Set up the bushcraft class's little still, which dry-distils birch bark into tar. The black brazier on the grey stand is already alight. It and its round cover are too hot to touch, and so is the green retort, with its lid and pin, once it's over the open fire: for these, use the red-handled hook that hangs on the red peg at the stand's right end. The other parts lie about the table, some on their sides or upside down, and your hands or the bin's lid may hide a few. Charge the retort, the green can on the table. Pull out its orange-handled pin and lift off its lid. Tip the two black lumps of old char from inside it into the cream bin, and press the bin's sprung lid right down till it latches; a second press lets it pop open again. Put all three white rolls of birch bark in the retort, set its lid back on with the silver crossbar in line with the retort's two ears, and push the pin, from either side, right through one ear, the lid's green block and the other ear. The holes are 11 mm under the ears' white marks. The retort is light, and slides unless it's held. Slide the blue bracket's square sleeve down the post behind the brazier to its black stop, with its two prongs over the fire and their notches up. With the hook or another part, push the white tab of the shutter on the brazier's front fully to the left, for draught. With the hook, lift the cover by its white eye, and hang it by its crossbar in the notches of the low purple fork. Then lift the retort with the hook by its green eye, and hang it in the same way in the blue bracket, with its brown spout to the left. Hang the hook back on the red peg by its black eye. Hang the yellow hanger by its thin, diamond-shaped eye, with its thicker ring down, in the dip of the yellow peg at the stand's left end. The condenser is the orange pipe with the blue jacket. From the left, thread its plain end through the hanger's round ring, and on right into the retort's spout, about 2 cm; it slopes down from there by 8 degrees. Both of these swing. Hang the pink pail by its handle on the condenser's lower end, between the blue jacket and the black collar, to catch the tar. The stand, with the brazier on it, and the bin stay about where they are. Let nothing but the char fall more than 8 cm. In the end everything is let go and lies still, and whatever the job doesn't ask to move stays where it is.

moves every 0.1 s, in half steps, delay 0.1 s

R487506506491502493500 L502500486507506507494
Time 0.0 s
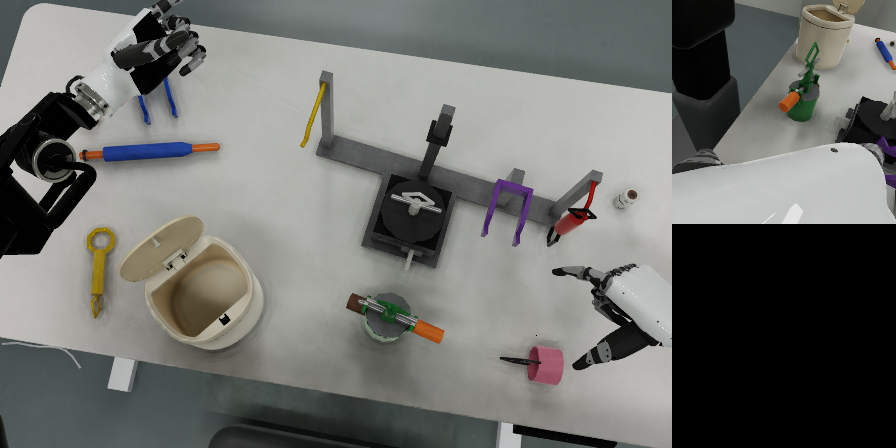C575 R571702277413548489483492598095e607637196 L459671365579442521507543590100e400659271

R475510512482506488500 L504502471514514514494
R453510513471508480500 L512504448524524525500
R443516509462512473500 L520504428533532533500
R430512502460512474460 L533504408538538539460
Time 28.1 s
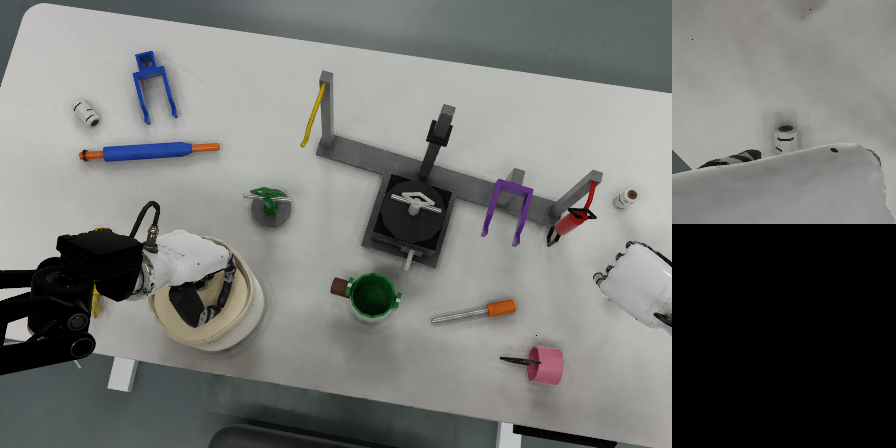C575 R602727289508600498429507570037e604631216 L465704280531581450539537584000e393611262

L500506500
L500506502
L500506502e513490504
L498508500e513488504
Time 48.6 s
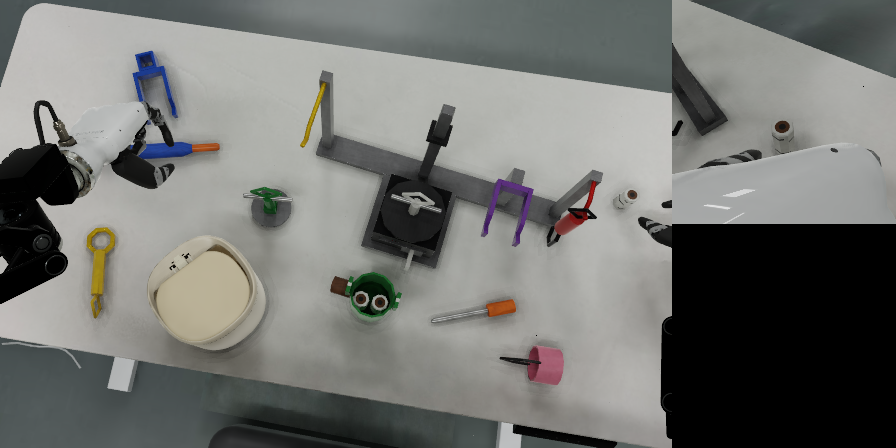C575 R615726317452553569584506554036e596678210 L445694331551586508487499599025e386617260

Re506490501 L483492519505490505500
Re506490501 L497496507
R508492501
R504498499
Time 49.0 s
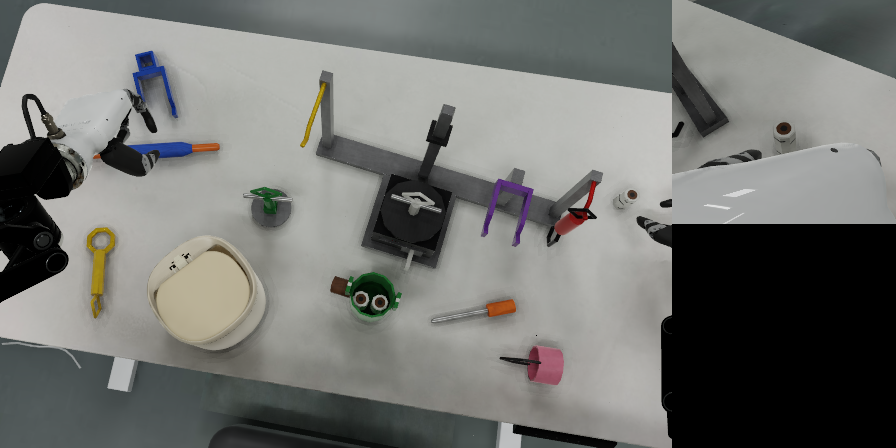C575 R615726317451553570584506554036e596677210 L443693332550586510484498599025e387617260

hold
hold
hold
hold
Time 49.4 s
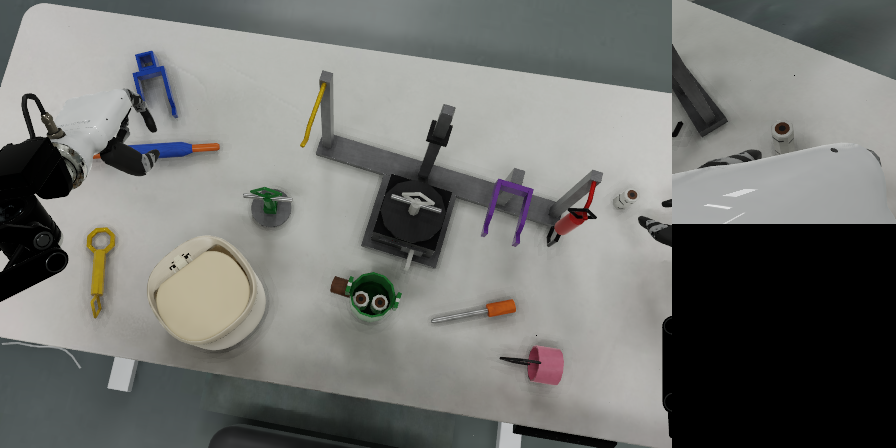C575 R615726317451553569584506554036e597677210 L443693332550586510484497599025e387617260

hold
R490506514
R481514525
R474518530
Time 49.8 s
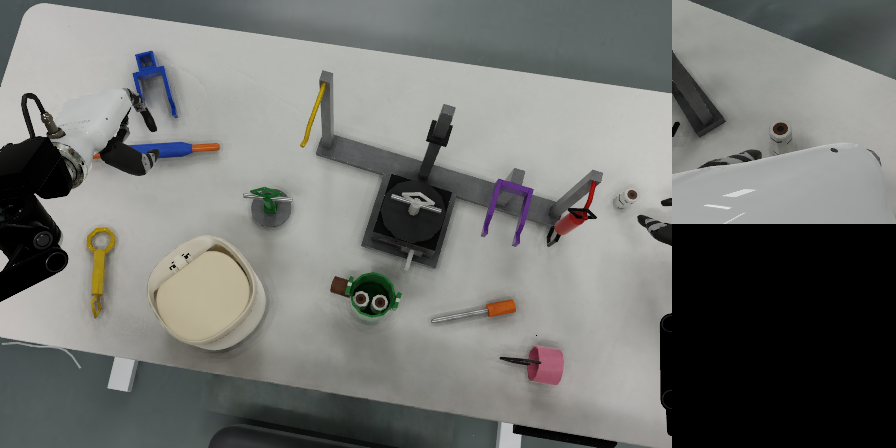C575 R614727319452553570584506554037e596678212 L443693332550586510484497599025e387617260

R476518530
R478516528
R479514525
R486508514500498500467
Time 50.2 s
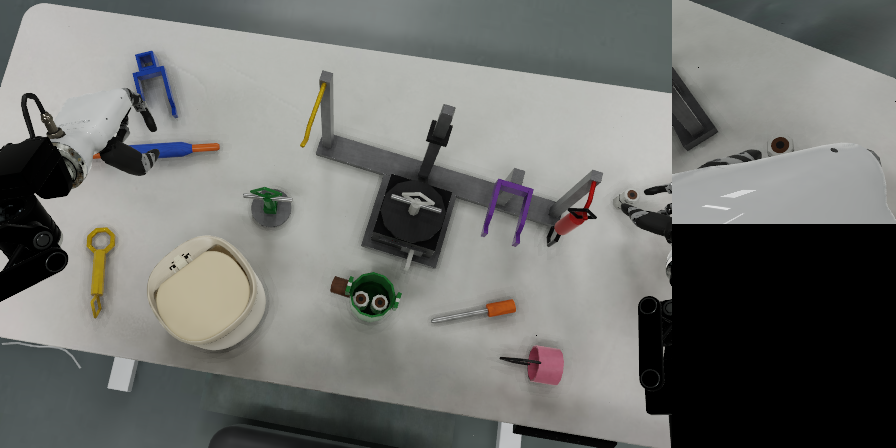C575 R611731324452553570584506553037e593680217 L443693332550586510484497599025e387617260

R491502505500498500467
R496500501500500500490
R496502501500500500492
R496502501500500500492
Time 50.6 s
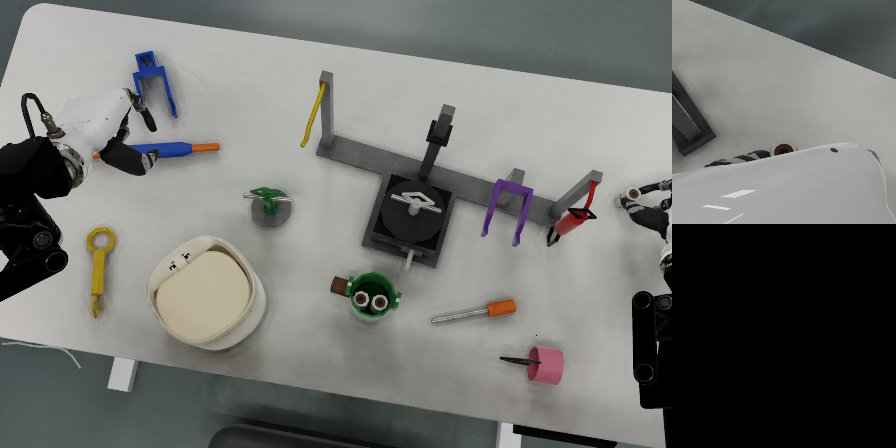C575 R610731325452553570584506554021e592680218 L443693332550586510484497599025e387617260

R496502501500500500492
R498488500
R500476500
R502460500
